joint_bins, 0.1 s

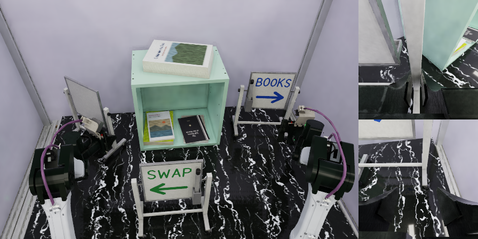R joints -24 111 57 38 -16 -4, 502 -478 102, 96 -12 -26, -13 -99 -2, 77. L joints 6 124 61 59 44 2, 541 243 97, 78 -62 -4, -62 -78 1, 15. Camera -261 44 926, 73 -6 -68, -9 -100 0

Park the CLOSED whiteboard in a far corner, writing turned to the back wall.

129 136 135 133 128 129 225 123 130 134 124 114 127 0
